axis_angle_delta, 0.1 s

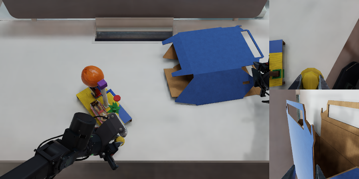R 583 -439 104, 90 16 -41, -40 -7 -91, 27. L 278 69 125, 38 -60 -70, -85 -53 -1, 23. Camera -3 10 867, 53 1 -85, 1 -100 -1

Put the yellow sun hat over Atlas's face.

right position: 0.0 0.0 0.0; gripper: 2.8
left position: 0.2 2.0 0.2; rotation: 0.24 0.28 -0.93 1.8; gripper: 1.9
